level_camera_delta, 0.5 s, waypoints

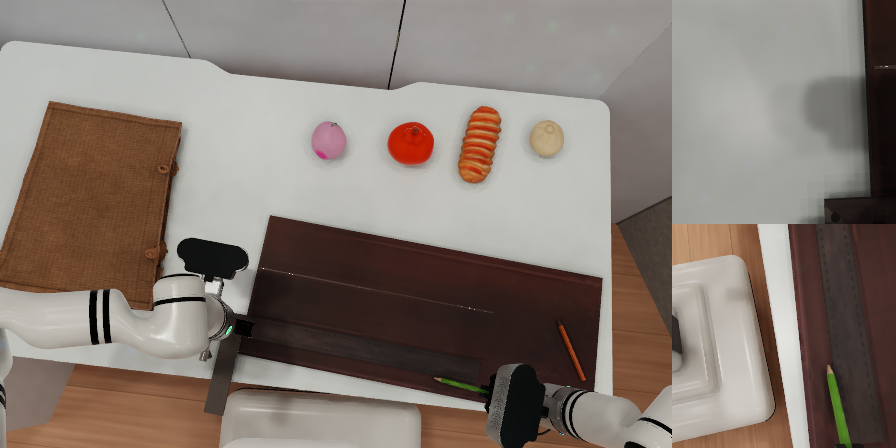R 235 892 -45, -26 96 7, 27 0 96, 7. L -177 948 58, 0 100 0, 98 0 -19, 32. Camera 971, 0 97 24, 100 0 0

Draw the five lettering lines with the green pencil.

R557492491500502498493 L500500500500500500468
